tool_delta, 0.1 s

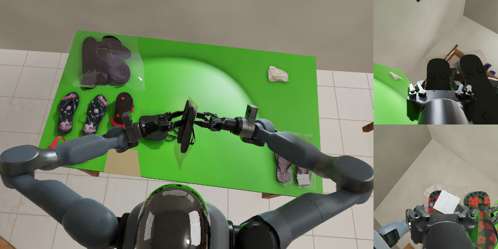R 26 889 352, -96 -26 7, -15 74 65, 88. L 8 980 395, 95 -13 28, 13 -66 -74, 71. Camera 1257, 1 94 34, 100 -1 0

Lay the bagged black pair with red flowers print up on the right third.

R500500500500500500499 L500500500500500500459
